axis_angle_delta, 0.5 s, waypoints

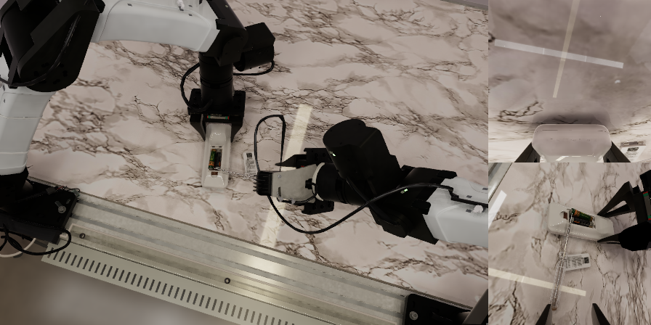R 156 -47 82, 18 71 -69, 86 23 46, 33. L 230 94 15, -33 -9 -94, 23 -97 2, 51. Camera -101 -39 701, 39 9 -92, 28 -96 2

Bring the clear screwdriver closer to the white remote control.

right position: 0.2 0.7 -2.5; rotation: 0.25 0.96 -0.14 22.2; gripper: 3.4
left position: -0.5 0.6 -0.5; rotation: 0.92 0.39 -0.06 1.9; gripper: 3.0
